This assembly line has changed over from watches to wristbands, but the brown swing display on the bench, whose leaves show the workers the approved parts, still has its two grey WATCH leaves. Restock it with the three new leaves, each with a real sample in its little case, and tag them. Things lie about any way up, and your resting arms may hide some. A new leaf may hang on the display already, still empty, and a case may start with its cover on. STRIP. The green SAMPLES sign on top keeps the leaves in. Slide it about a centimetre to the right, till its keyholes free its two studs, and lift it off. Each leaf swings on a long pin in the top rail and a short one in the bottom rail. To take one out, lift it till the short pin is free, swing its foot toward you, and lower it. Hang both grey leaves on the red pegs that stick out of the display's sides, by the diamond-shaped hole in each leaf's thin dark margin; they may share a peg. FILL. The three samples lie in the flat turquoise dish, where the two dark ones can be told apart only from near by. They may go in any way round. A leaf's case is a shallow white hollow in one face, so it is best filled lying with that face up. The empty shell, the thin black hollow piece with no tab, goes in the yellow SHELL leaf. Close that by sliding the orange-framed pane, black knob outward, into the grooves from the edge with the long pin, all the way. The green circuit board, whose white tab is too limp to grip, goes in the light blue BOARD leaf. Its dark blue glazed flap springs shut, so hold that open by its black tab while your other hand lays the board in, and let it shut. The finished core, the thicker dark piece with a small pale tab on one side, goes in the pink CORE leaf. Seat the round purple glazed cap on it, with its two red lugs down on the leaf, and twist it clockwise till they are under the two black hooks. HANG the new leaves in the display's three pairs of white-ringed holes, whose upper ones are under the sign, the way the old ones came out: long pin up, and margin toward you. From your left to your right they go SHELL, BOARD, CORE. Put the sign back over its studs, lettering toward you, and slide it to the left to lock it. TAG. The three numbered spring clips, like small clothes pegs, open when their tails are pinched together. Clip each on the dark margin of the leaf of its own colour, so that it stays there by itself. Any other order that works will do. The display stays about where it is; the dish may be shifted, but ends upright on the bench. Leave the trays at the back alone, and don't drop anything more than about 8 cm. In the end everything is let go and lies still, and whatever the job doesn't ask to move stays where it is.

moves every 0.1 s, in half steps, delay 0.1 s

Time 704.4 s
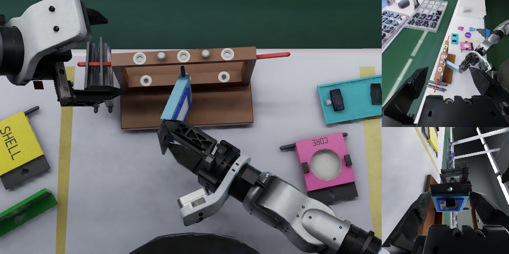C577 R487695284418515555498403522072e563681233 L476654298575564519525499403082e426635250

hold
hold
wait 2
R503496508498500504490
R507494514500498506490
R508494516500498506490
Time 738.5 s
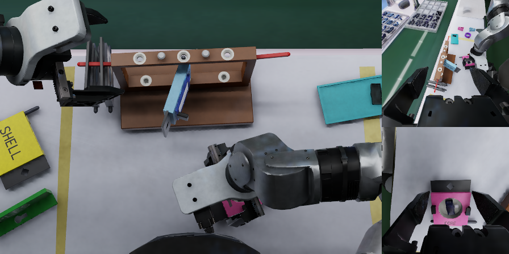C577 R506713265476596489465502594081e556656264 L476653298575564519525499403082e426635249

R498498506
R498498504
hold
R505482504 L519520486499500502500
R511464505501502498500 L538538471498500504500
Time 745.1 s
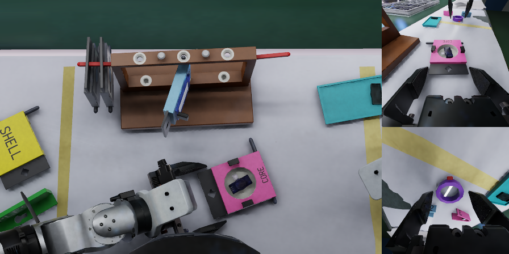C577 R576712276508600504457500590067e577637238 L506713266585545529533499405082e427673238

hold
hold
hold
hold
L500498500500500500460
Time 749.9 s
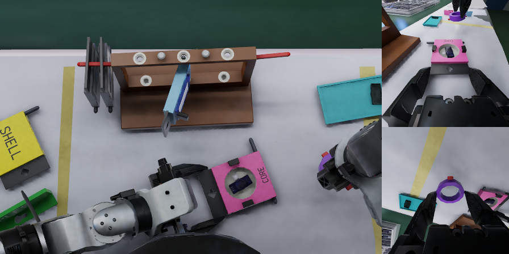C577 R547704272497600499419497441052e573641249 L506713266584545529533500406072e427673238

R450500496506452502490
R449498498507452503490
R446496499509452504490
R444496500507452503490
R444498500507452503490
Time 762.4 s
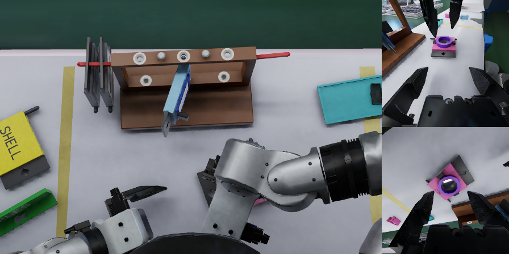C577 R513702268503600503409501542063e555644266 L492707257583544534538500407082e419659228

R497498503500548504500
R497498503498548504500
R497498503498548504500
R497498503500548504500
R496500505500550504500
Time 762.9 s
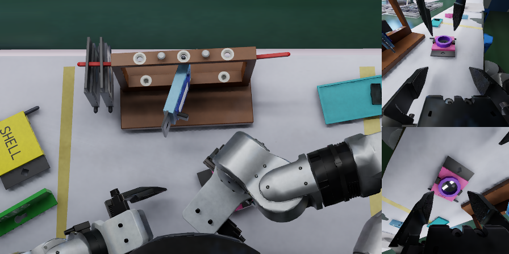C577 R513703268502600500430501571063e552647267 L492707257583544534538500407082e419659228

R496500505500548504500
R496500505500548504500
R499502508501550503500
R497504507501550503500
R499500508502534501500
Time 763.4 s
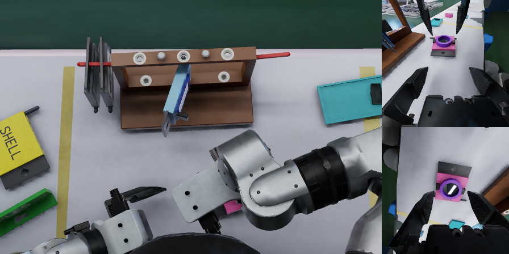C577 R512704267501600498459502591063e550652268 L492707257583544534538500407082e419659228

R499498508502518501500
R499496508504506502500
R498498506
R498498506
R498498504
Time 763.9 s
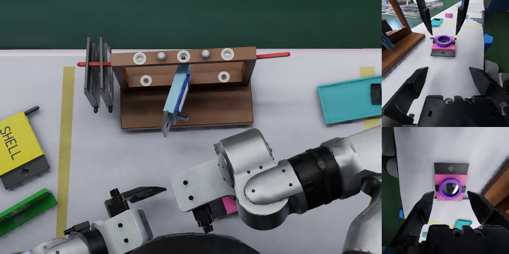C577 R512704268501600498466502594063e548653268 L492707257583544534538500407082e419659228

hold
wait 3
R499506502502500494519
R500512506503500493519
R500510500504502491511
R503518499502504494500
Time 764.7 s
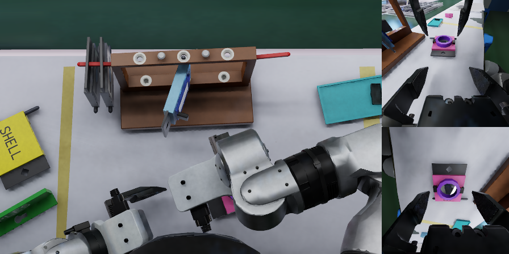C577 R512705270502600501466500594081e547653269 L492707257583544534538500407082e419659228

R502524496e489490506
R502530494e490498502
R502520490
R500516496
R502516496
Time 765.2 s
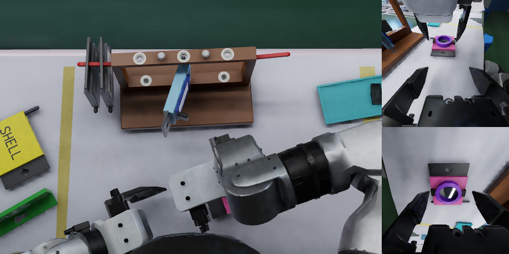C577 R512709269503600503467498594081e546653269 L492707257583544534538500407082e419659228

R502518496
R501516498
R501516498
R500516500
R500514500
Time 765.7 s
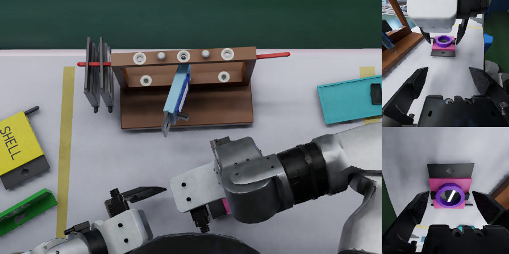C577 R512712269504600501468500595081e546654269 L492707257583544534538500407082e419659228

R500508500e497494503
R497504501e497492503
R500502494
R502504496
hold
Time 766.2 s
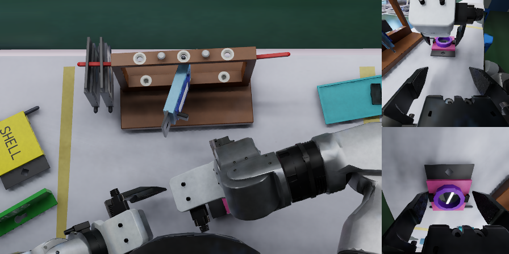C577 R512713269503600502467499595082e546654269 L492707257583544534538500407082e419659228

hold
hold
hold
hold
hold
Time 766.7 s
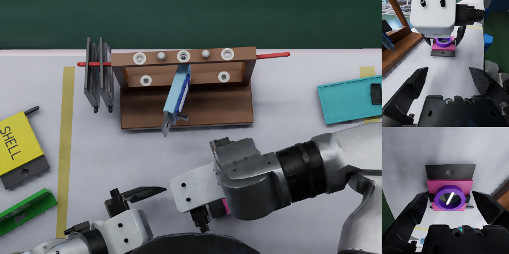C577 R512713269503600502467500595082e546654269 L492707257583544534538500407082e419659228

R500500500500500500460
R500500500500500500460
R499498502500500500460
R499498502500500500460
R499500502500500500460
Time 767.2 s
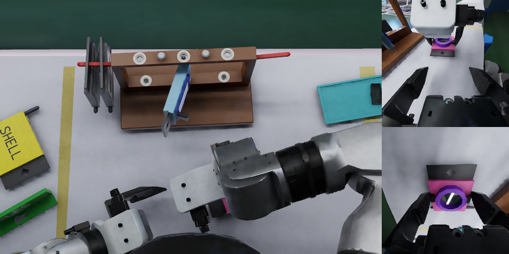C577 R512713269504600501467500595072e546653269 L492707257583544534538500407082e419659228

R498470504505496504490 L496486509500502496500
R498440506505494509490 L492472518502508490500
R497438503505494509490 L491470522502506490500
R494458504509490519490 L489466526502508490500
R490474509514484528490 L487460527501510487500
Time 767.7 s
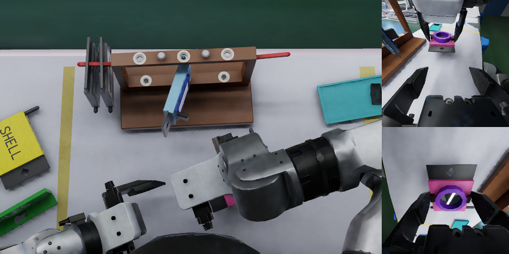C577 R512705270498600505464495593072e550648268 L491703259587539530533498406082e419656229

R489476517522482535490 L482452532504512486500
R478476521527478539490e559476468 L482450533502512486500
R479480519528478538490e559478462 L483448536503510488500
R480484516526478537490 L484448539502510490500
R480488511526478537490 L486448540501508492500
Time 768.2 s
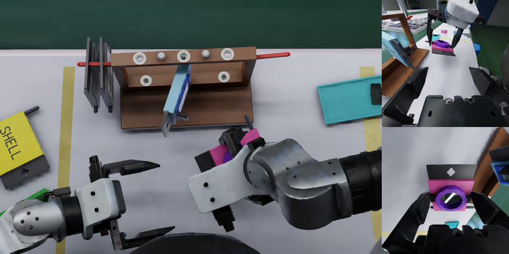C577 R511701274472594519459470586072e562644261 L488693264593531520523496403082e418652231

R481484518530480537490 L487450542502508494500
R480484517530480537490 L486452544502506496500
R480484516530478537490 L487454547503504499500
R484486517530480537490 L488454549
R487486521533480535490 L490454550502500501500
